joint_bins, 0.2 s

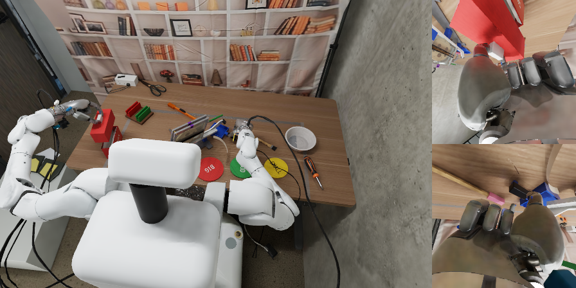R joints -46 -32 -31 -107 -43 -39 24, 608 -146 50, 14 25 -96, -90 44 -2, 41, tips -66 -141 232, -62 -191 232, -31 -148 132, -10 -150 128, 9 -157 121. L joints 81 64 -33 -80 -5 -31 -38, 473 492 229, 8 -42 -91, 98 18 0, 33, tips -60 149 218, -60 195 219, -28 156 122, -8 158 118, 12 163 109. Camera -287 -155 1106, 61 7 -79, 11 -99 0

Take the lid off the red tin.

128 126 130 123 128 126 132 116 128 128 128 128 128 128 128 128 128 128 128 128 128 128 128 128 128 128 128 128 128 128 0 128 128 128 128 128 128 128 128 128 128 128 128 128 128 128
